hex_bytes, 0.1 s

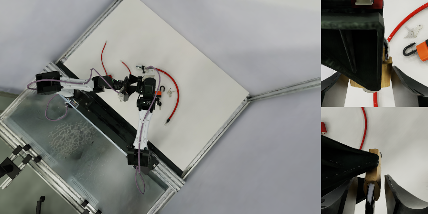R -111 1084 222, -29 67 69, 94 33 7, 31. L -118 1088 221, 99 9 -10, -13 68 -72, 48. Camera 1277, 0 100 8, 100 0 0

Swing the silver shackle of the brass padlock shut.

7F87F77B2800800800A5A8058047FF7F98037F9F25
